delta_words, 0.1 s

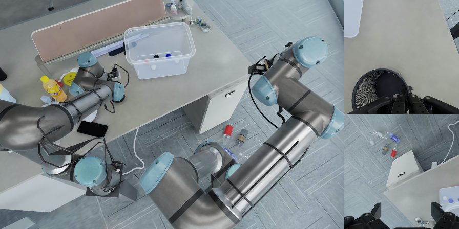R 360 660 520, 6 88 48, -100 3 6, 88. L -320 996 633, 17 99 4, 22 0 -98, 5. Camera 1093, 0 89 46, 100 0 0

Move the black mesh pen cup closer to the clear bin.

L left 1 down 4 away 11 tipaway 0 close 5
